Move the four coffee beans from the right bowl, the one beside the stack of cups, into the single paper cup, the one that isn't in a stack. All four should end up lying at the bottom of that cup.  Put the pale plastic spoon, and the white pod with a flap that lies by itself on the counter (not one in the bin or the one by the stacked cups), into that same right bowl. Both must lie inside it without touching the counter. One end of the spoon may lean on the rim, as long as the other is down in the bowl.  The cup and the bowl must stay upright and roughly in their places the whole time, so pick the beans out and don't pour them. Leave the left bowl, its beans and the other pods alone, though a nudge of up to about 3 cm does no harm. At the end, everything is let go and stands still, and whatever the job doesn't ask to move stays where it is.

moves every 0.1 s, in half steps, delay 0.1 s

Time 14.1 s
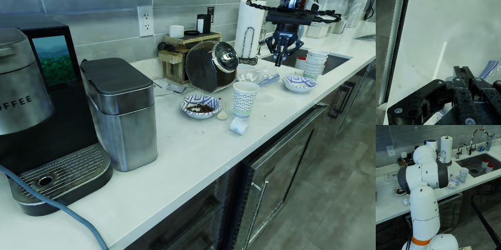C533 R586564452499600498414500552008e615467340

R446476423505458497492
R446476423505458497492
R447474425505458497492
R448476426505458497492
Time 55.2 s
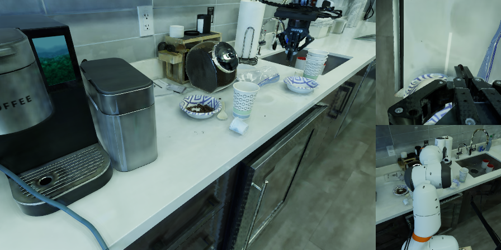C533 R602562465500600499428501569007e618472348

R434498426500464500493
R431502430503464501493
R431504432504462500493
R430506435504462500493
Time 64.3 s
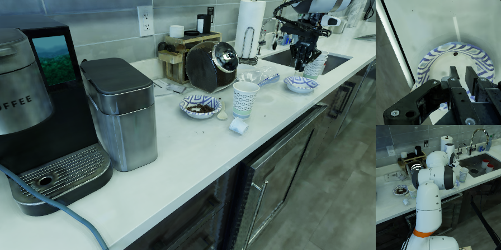C533 R622577477503600501458501591018e620483358

R503534512497504507500
R503528512497504507500
R502518511498504508500
R501516509500504507500
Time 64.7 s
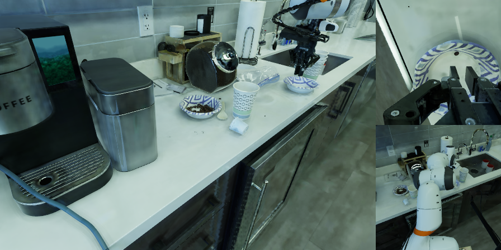C533 R623581478504600499459502591018e621486361

R497516507500504507500
R496518505500502507500
R494520506500502507500
R495520508500502507500
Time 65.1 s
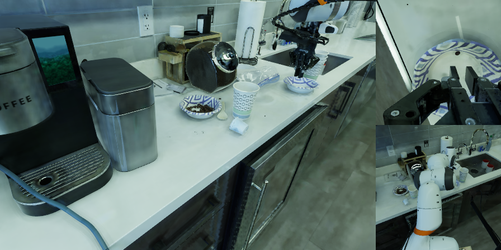C533 R623584478504600499459503591018e621487362

R495516508500502507500
R495510508501502509500
R494504509502502508500
R495502508502502508500
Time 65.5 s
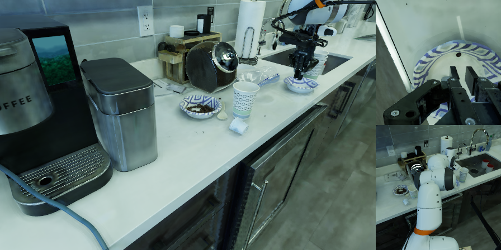C533 R624586478504600498459503591018e621488362

R494502506501502509500
R493502504500502507500
R495502503500502507500
R497502502
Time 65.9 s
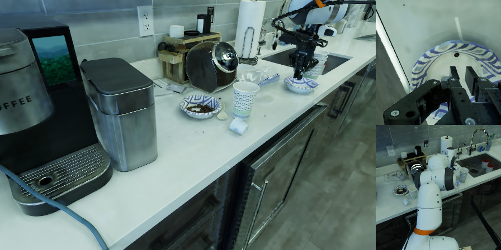C533 R623586479502600499460502592018e621488362

R497502502
hold
hold
hold
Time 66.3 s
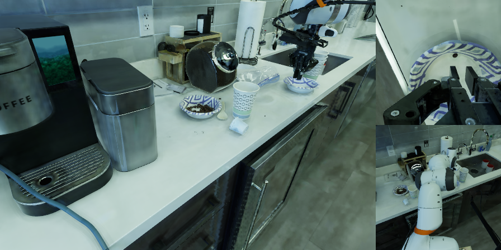C533 R623586479500600499461501592018e622489363

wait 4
R501516497507498484500
R500534500512498469500
R499550498518498456500
R499560494522500447500
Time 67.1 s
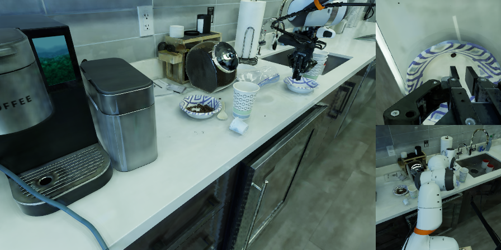C533 R623588480505600502459501591018e620489363

R500554493517502459500
R506544491514502473500
R516528495509502485500
R524518497508502490500
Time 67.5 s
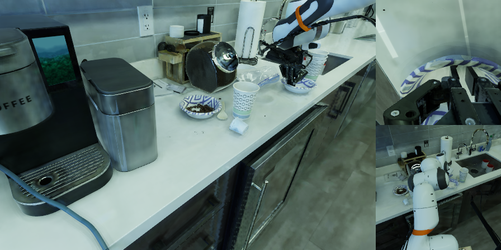C533 R620597480522597508458502591018e612491362

R522510498506502491500
R515508498505502492500
R512508497505502492500
R512510497505502492500
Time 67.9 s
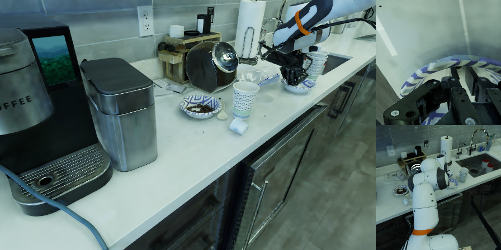C533 R621599480523597509458502591018e611492362

R511510495505502492500
R511510495505502492500
R511510495505502492500
R511510495503502493500
R511510495503502493482
R509510495503502493482
R506508491502502496484
R505508490501500497492
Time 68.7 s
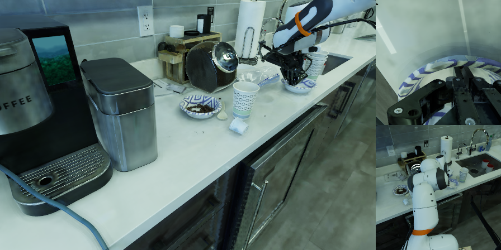C533 R622599480524596510459501591008e611492362

R505506490499500498492
R505506490499500498492
R509500492497500502492
R513494494495500508492
R518494496492502517492
R521494496486500527492
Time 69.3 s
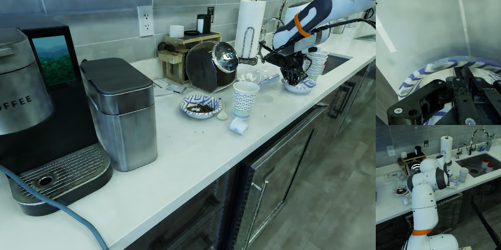C533 R622599481525596511459500591008e611492362

R517494497484500531492
R513494499481498538492
R508496502480498540492
R499496505484496535492
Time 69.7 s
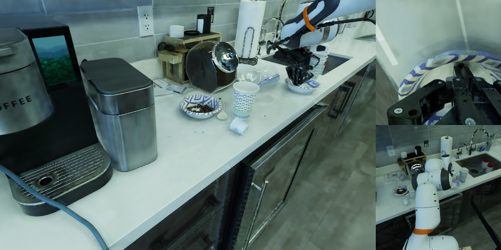C533 R627599480514599505461501592008e617492364

R494494509490496525492
R486494508493496516492
R481494507495496510492
R478494506496496509492
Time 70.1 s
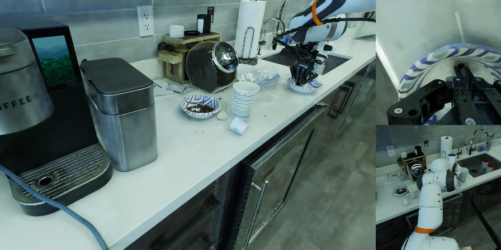C533 R629599480505600500461501592008e622494366

R478494506496496509492
R484494505498496508492
R493494504499498505492
R499494503
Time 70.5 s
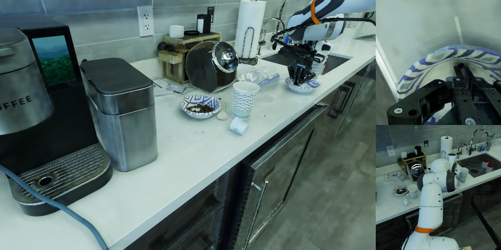C533 R626599481501600499460501591008e622495367

R501494502
R503494501
R502494499
R501496497
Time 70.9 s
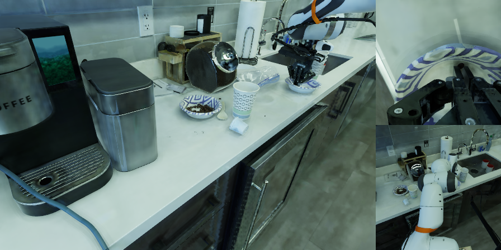C533 R626599481500600499459501591008e623495367

R501496497
R501496497
R501496497
R501496497
R501496497
R501496497
R501496497
R501496497
R503490498
R504486500
R510488501
R517490501
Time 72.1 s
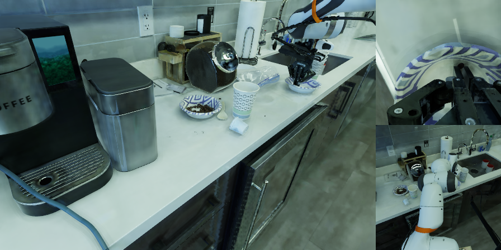C533 R626598481500600499459501591008e623495367

R521496504
R523502507
R523508507
R519512507
